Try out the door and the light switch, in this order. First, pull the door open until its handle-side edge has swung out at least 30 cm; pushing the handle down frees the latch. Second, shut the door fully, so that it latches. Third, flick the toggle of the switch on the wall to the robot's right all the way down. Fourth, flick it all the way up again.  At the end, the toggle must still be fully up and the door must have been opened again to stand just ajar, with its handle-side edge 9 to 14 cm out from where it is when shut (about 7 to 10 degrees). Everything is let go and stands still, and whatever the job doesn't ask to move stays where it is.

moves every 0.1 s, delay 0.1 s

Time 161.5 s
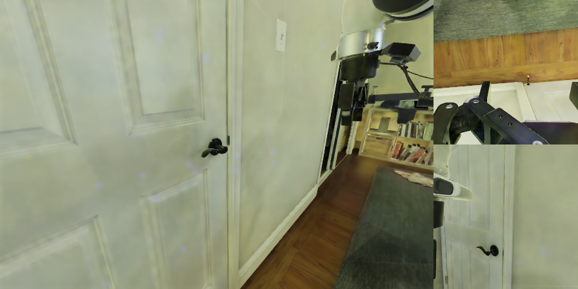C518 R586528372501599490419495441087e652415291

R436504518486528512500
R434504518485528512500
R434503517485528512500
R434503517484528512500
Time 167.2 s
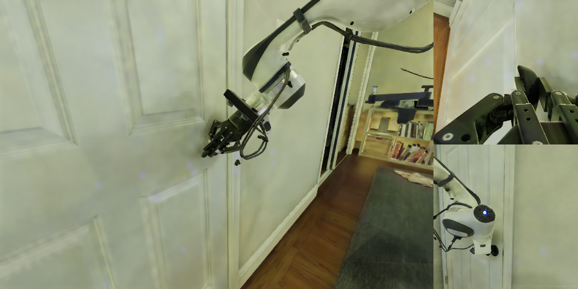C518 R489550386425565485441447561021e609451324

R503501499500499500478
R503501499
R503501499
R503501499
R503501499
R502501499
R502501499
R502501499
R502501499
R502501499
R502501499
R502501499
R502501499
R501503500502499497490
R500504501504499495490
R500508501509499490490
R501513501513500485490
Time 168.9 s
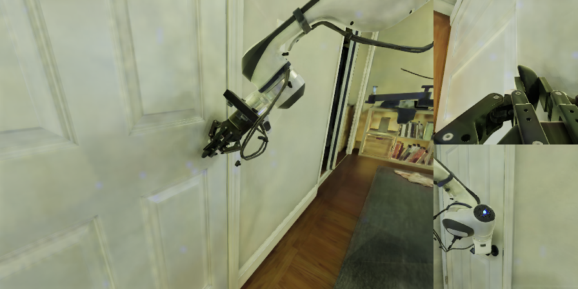C518 R489551386427567485439446558021e608452323

R501516502517501482490
R502518502519502480490
R503518503520502480490
R504518504520502480490
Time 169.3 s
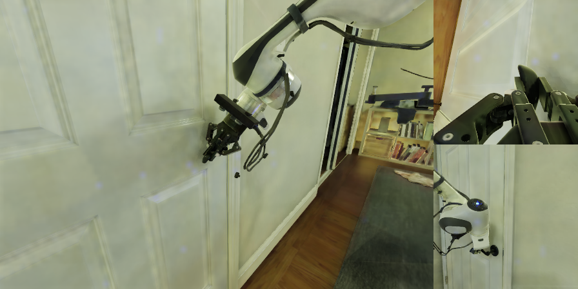C518 R489555387440580497429450549021e603452317

R505517505520502481490
R506517506520502481490
R507516506520502481490
R509516506520502481490
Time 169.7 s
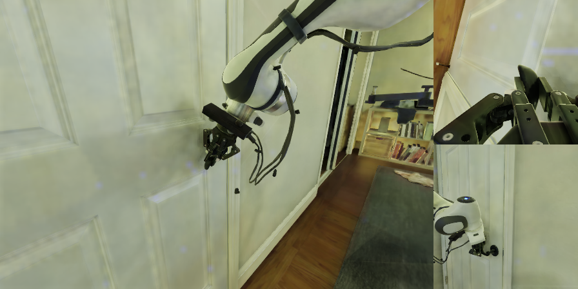C518 R491560388457589513420456541021e596454308

R515512496516504486490
R520508487512505490490
R528504474508508495490
R535502462505510498490
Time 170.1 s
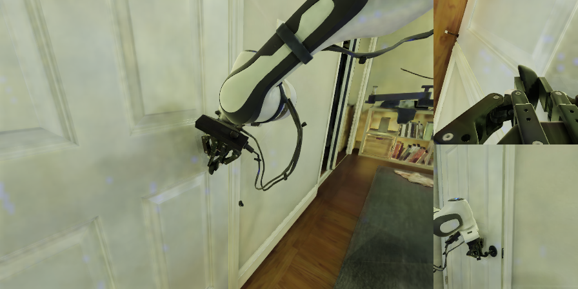C518 R494563386470592526415462537021e592455298

R542501449502512499490
R548501439500513500490
R550501431499514500490
R551501427499514501490
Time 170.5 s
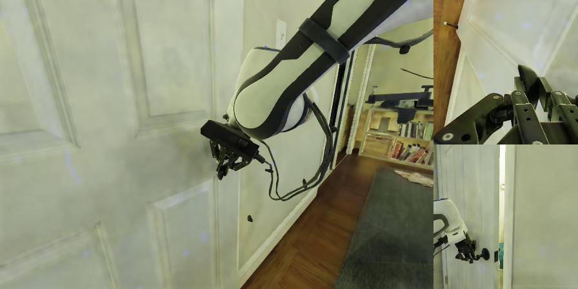C518 R502563376473591531419462543021e594450288

R549501424499514501490
R547501422499514501490
R543500423499514501490
R540500424499513502490
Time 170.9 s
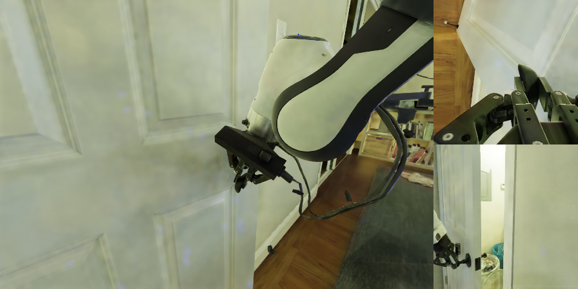C518 R514563358478591534425462554021e599442273

R535500429499512502490
R531500433499511502490
R525501442499509502490
R521501450499508502490
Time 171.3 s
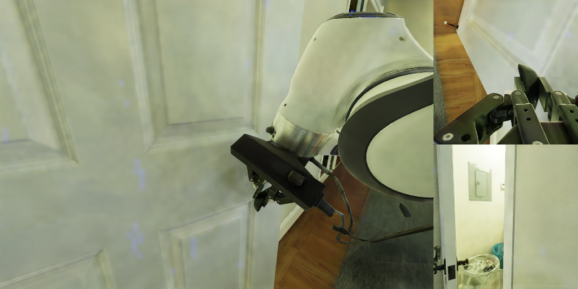C518 R523563339482591537432462562021e606438257

R516501462499506501490
R513501471499505501490
R509501482
R507502490
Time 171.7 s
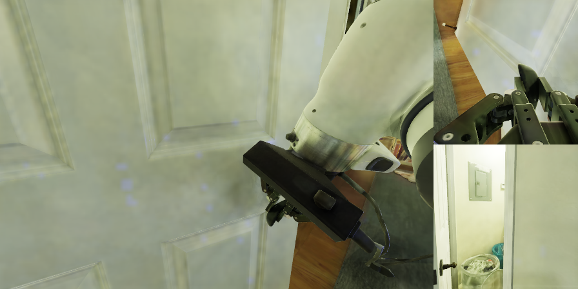C518 R527563327483591538437461567021e611437249

R505502494
R505502496
R505502496
R505502496
R505502496
R505502496
R503502503499499499490
R501502509499498499490
R496502523500496499490
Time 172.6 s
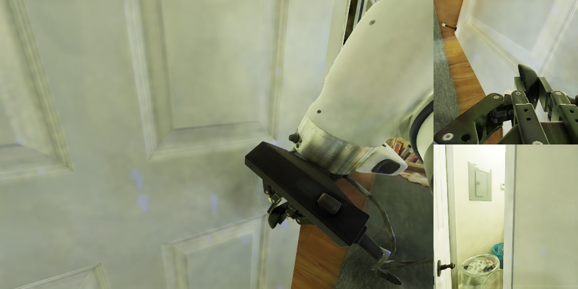C518 R527563327483591538437461567021e610437250

R491502537499493500490
R483502553499490500490
R478501563499488500490
R473501569499487500490
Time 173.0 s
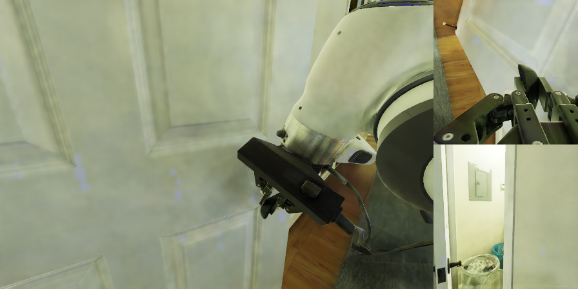C518 R522563339481591537432461562021e606438258

R471501570499487500490
R467501569499487500490
R465501570500486500490
R463502568500486500490
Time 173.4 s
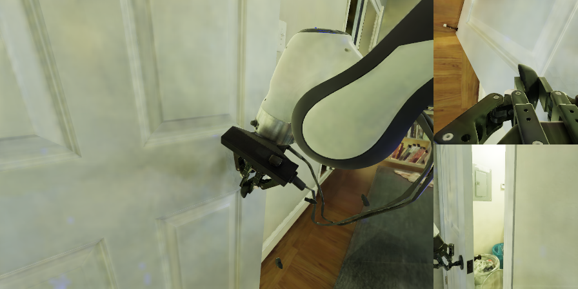C518 R513563358476591533425461554021e600441275

R461502567501486499490
R462503562501487499490
R464503557501488499490
R468503548501489499490
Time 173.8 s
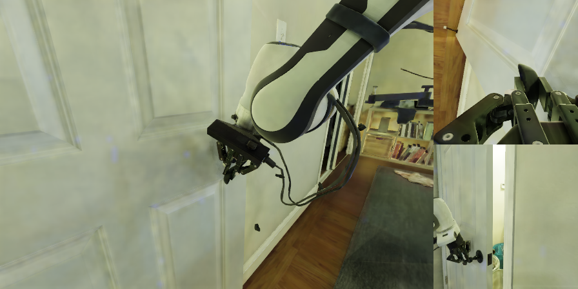C518 R503562375472591529420461545021e596447289

R472503542501491499490
R477503534502492499490
R481503528502493499490
R486503522502495499490
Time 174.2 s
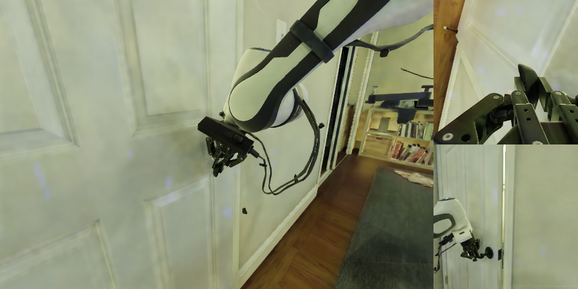C518 R496562384470591527417461540021e593453297

R489503518501495499490
R491503515501496499490
R493503513501497499490
R494503511501497499490
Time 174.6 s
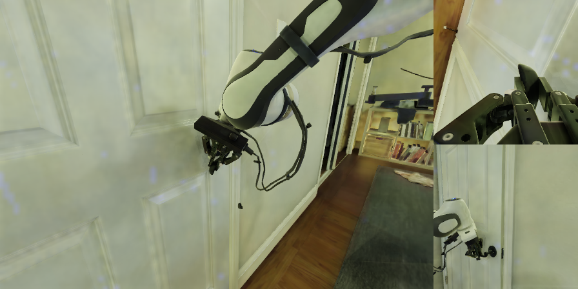C518 R493562387469591527416461538021e592456299

R495503510501497499490
R495503510501497499490
R495503509501497499490
R495503509
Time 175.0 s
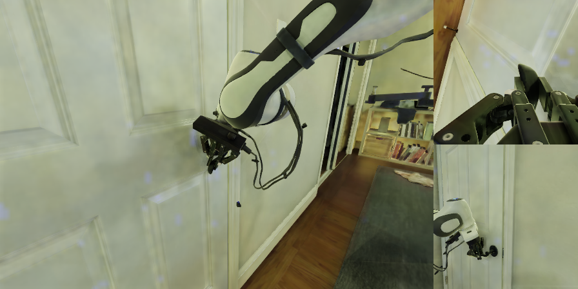C518 R492563388469591527416461537021e592457301

R495502509500497500490
R494501508498497502490
R494500507497497503490
R492498506495498506490
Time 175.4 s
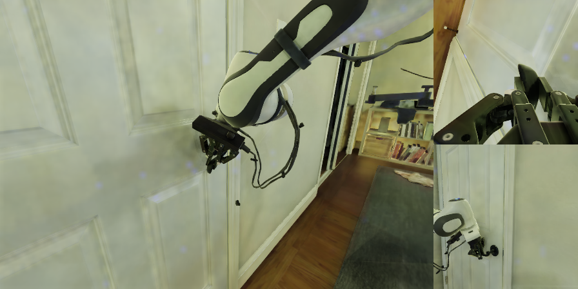C518 R492563389469592525415461536021e592458302

R490494506493498509490
R487487504486499516490
R483481503480499522490
R482475504477500527490
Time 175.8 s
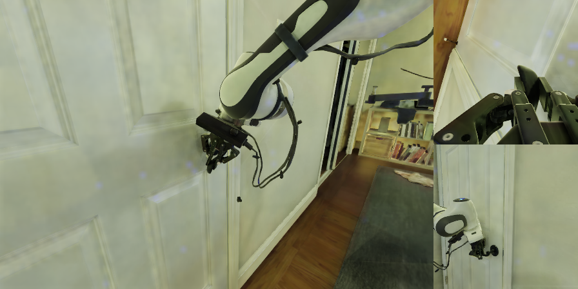C518 R491563389462591516417459538021e595457308

R481471505476500528490
R482469507476501528490
R484468510477502528490
R488471508481504524490
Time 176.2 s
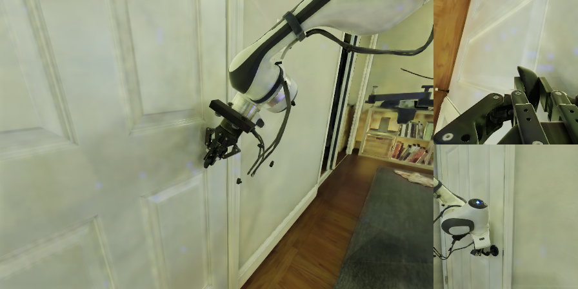C518 R489557387439579489429452551021e605454321

R493474507486505520490
R494481508493505513490
R494486508497505508490
R494490509500504504490
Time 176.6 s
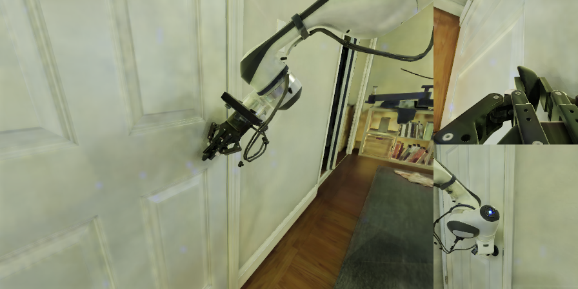C518 R489552386428567480436449558021e610454327

R494491509501504503490
R494491509501504503490
R494491509501504503490
R494491509501504503490
R494491509501504503490
R498491505501505503524
R501491501501506503524
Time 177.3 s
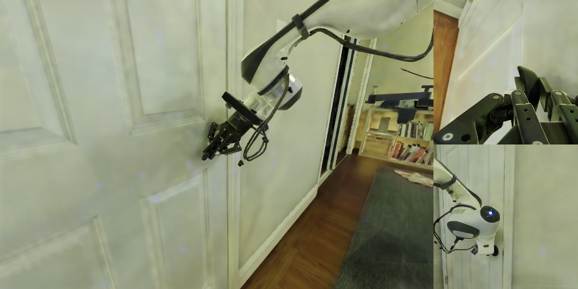C518 R489552386428566480437449558021e610454328

R501491501501506502524
R501491499502504502517
R505484498502503502508
R509478499502503502500
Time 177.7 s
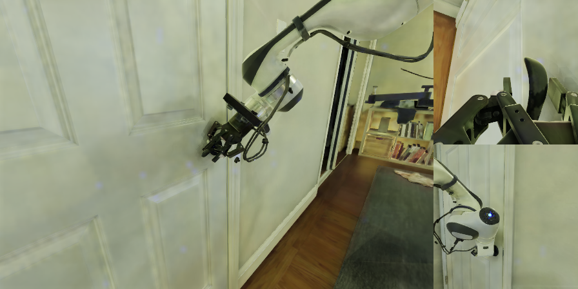C518 R490553387427566481438449560046e611454328

R521467502502503502500
R531458504502502501500
R542450507
R550445508
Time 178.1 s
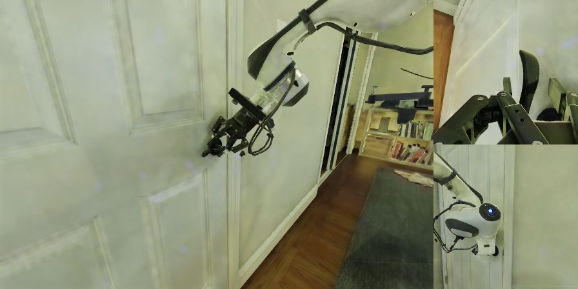C518 R495548390426566483440448560046e614449327

R556443512501501501500
R559443516503502501500
R558445521510506504500
R557446523517511507500
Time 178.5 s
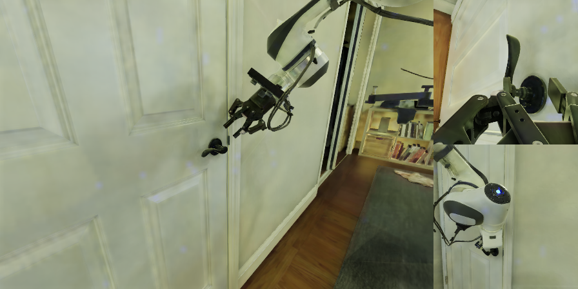C518 R509534398425565486442446561046e624439325

R556447525520513508495
R557449527521514507495
R558449529520513506494
R558448532520513506500
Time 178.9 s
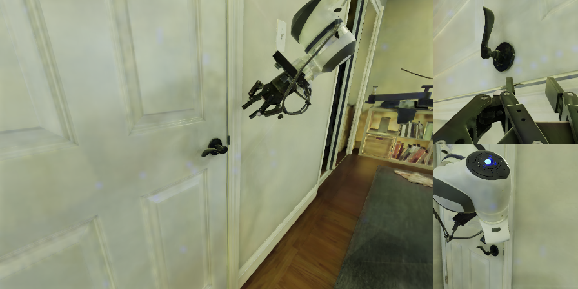C518 R525520410419558506454431556040e633430319

R559448534520513506500
R559448536520514506500
R559448537519514506500
R558448537519514506500
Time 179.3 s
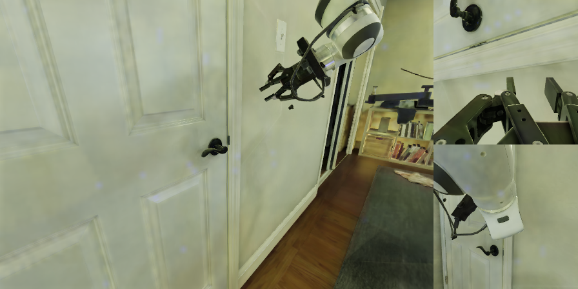C518 R544504425417547529469417546039e641423312

R558448538519514506494
R558448539520514506494
R559448539520514506493
R558447539520514507500
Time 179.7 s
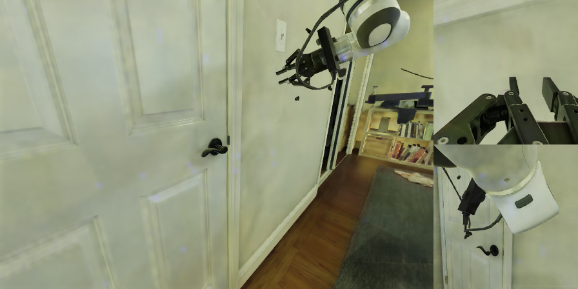C518 R562490439419533548481407532033e647421309

R556445539521514508495
R554443540523515509500
R549441539522514508500
R544441538519513507500
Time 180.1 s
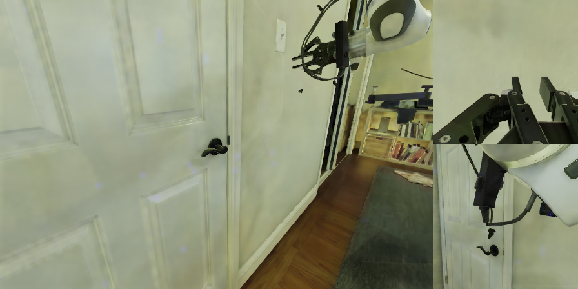C518 R581475452426514565493401513028e651419308

R533433535513508505500
R523425532507505503500
R503428529503502501500
R488436527
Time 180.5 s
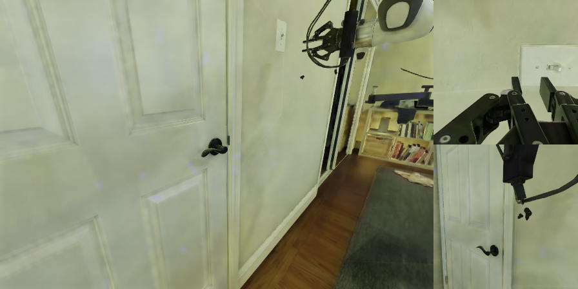C518 R590458461430503571498400502028e652419308

R481460523
R479481521
R483497517497502499500
R488503513497502499500
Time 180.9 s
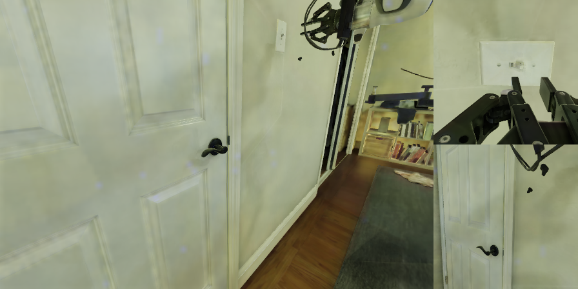C518 R587445466429501571498400500028e651420310

R492502509497502499500
R494499506
R494498505
R493497505
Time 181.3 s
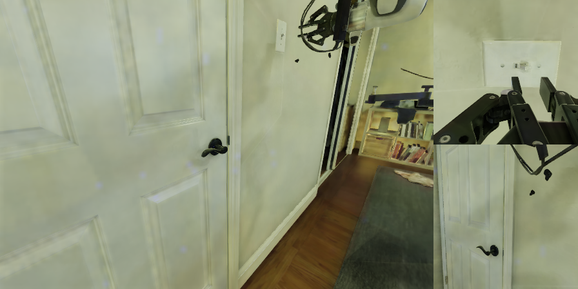C518 R587446468430502571498400501028e650421312

R493498504
R495499503
R497501503
R499502502
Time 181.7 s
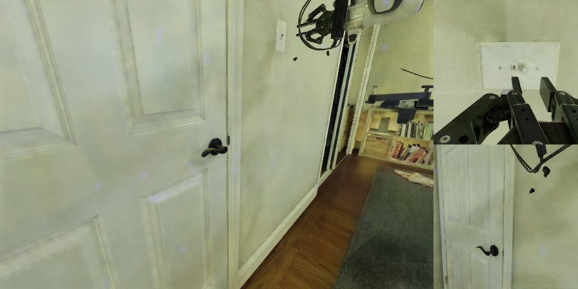C518 R585445468430503571498400502028e650422312

R499502502
R498501501
hold
hold
